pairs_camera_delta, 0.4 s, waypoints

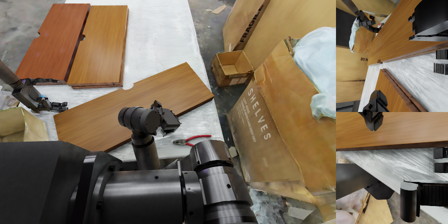R -60 74 702, -62 49 61, -78 -39 -49, 121, tips -61 -29 152, -100 -166 147, -77 -187 143, -6 -90 62. L -583 -98 746, 84 -35 42, 12 87 48, 121, tips -61 51 146, -91 186 128, -70 213 122, -11 105 32. Camera 758, 2 -44 -90

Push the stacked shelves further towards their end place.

R: position x=-1 y=+0 z=+2 rotation rx=+0.0 ry=+0.0 rz=-0.1 grip=+3 thumb thumb_x=+0 thumb_y=+0 thumb_z=+0 middle middle_x=+0 middle_y=+0 middle_z=+0 ring ring_x=+0 ring_y=+0 ring_z=-1 | L: position x=+0 y=+3 z=+4 rotation rx=+0.1 ry=-0.1 rz=+0.1 grip=+3 thumb thumb_x=+1 thumb_y=+1 thumb_z=+0 index index_x=+0 index_y=+0 index_z=+0 middle middle_x=+0 middle_y=+0 middle_z=+0 ring ring_x=+0 ring_y=+0 ring_z=+0
